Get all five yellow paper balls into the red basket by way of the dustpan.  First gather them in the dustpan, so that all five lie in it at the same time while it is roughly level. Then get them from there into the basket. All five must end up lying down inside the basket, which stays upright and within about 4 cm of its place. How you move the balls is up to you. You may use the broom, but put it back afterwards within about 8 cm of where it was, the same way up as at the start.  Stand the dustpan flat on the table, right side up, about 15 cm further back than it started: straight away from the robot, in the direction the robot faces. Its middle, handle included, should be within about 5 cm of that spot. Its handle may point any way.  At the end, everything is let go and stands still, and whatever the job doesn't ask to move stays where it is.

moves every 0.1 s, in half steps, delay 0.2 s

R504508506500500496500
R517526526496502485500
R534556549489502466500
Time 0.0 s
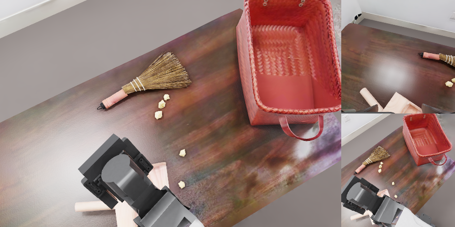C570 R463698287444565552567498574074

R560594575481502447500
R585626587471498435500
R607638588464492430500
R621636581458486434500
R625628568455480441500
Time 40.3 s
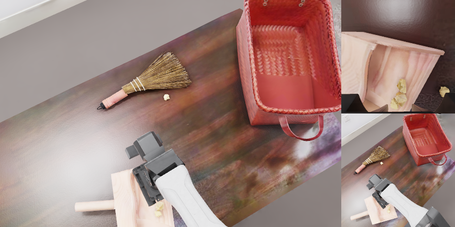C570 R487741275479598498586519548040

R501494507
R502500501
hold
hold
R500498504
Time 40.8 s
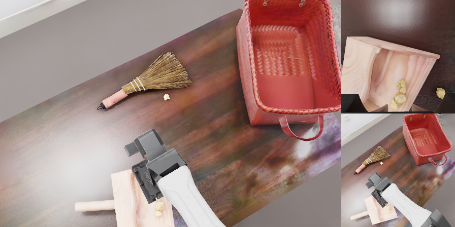C570 R487738276478597501585519549040

R497496516
R493492534504498500500
R490492555505494498500
R492496569505492494500
R493500585506490492500
R495500599510490489500
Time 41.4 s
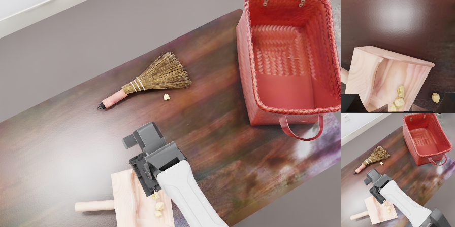C570 R485734283476597505584519551040

R498502612510488487500
R502506618511486485500
R506514622511484485500
R512520625512484484500
R519526624512484484500
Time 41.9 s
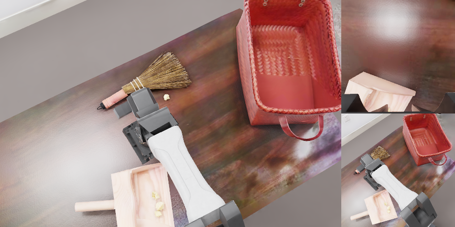C570 R482730305477597511581512558040

R524532622512484484500
R528536615510484483500
R531542608509484480500
R533548598507484481500
R534550587507486481500
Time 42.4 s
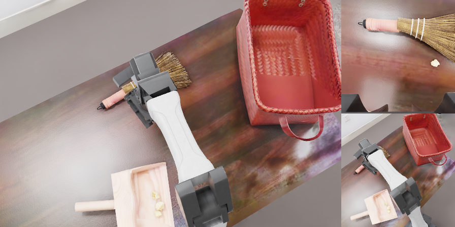C570 R484731331481596520576501565040

R535552576506488483500
R534552563503490484500
R532550550501490485500
R527548537500492487500
R520544523497494488500
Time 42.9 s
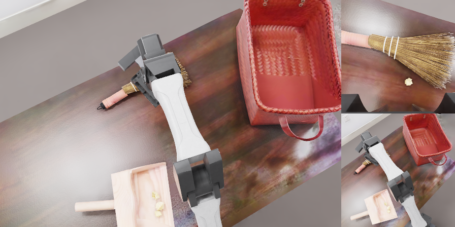C570 R490734348486595526571491570040

R513540510495496491500
R506538505494498493500
R505538503494500493500
R505538503494502493500
R506538501494502493500
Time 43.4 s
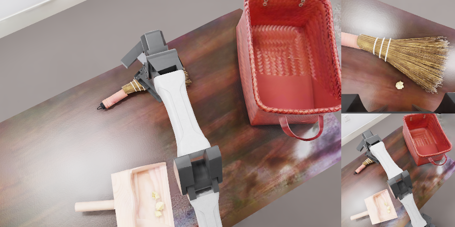C570 R492735351488595528568487573040

R504534500494502495500
R503522499
R500508500
hold
R498496499
